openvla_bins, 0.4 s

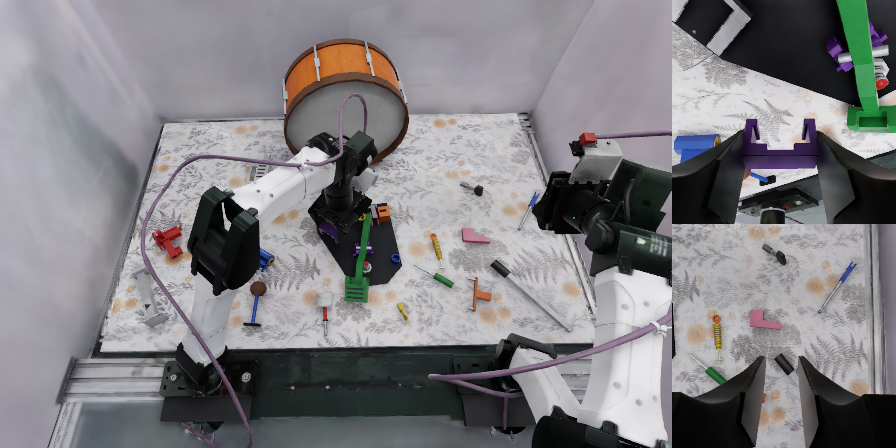R 390 -31 697, 0 -41 91, 100 -2 -1, 25. L -8 13 870, 7 44 90, 80 51 -31, 52. Camera 853, -2 -51 -86

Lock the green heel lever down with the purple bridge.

128 128 128 128 128 128 72 155 109 130 128 104 79 33
